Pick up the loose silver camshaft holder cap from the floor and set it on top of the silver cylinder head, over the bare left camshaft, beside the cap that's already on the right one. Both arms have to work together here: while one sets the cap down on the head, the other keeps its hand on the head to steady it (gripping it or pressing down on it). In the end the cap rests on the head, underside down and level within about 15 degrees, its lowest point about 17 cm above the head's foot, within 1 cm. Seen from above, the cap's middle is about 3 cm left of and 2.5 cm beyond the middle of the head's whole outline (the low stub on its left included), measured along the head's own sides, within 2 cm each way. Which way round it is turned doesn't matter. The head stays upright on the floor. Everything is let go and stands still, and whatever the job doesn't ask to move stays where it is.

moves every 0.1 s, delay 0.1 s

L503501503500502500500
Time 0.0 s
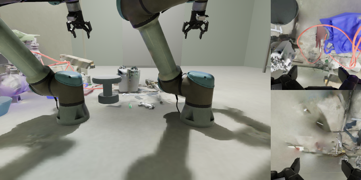C514 R595480513504588547400500507088 L412478519501587549400499504088

L512505510499506500500
L524512520498512499500
L537519529497519499500
L546525536497525498500
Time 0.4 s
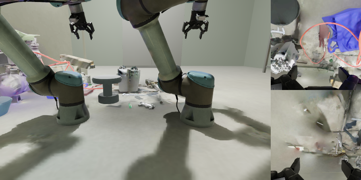C514 R595480513504588547400500507088 L419482525508588547401500517088

L553530541498529498500
L557535544500531497500
L560538544501533496500
L559541541503535495500
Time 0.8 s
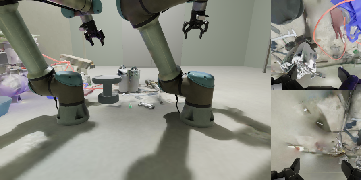C514 R595480513504588547400500507088 L439494541528588539415503553088

L557542537504534494500
L552541533506533493500
L546540527507530493500
L539536522507526493500
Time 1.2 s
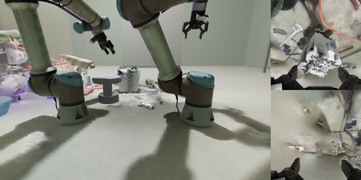C514 R595480513504588547400500507088 L459509554549582528445504584088

L531530516507521494500
L523523511505516495500
L513513507504510497500
L506506503502504499500
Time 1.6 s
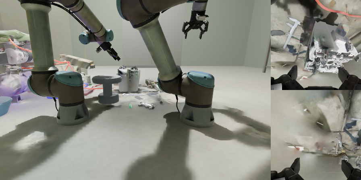C514 R595480513504588547400500507088 L468518558560577522465501594088

hold
hold
hold
hold
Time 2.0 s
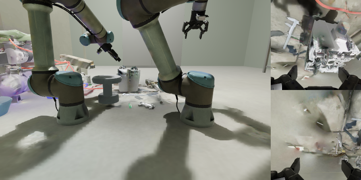C514 R595480513504588547400500507088 L469518559560577522466500594088

R497503501500499500500
R490513504498496500500
R477528508497492501500
R464544510495488501500
R451557509493485501500
R439567505492482501500
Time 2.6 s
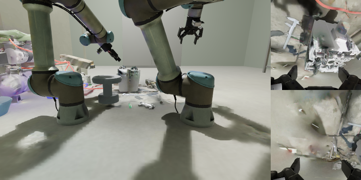C514 R584494516497591542400500494088 L469518559560577522466500594088

R429575498491480500500
R421581487490478499500
R417585475489477498500
R417586461490476497500
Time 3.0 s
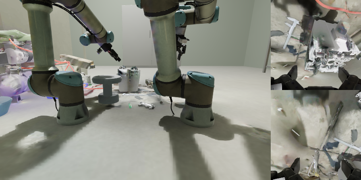C514 R556522512488595528406498467088 L469518559560577522466500594088

R423584449491476496500
R431579438492476495500
R443572433492477494500
R455564431493479494500
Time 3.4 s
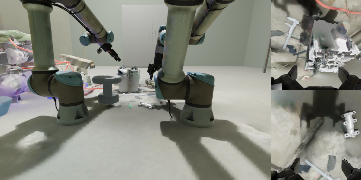C514 R530551491487598514420498441088 L469518559560577522466500594088

R468554435494482494500
R479544443496485495500
R487532456497489496500
R494520472499493497500
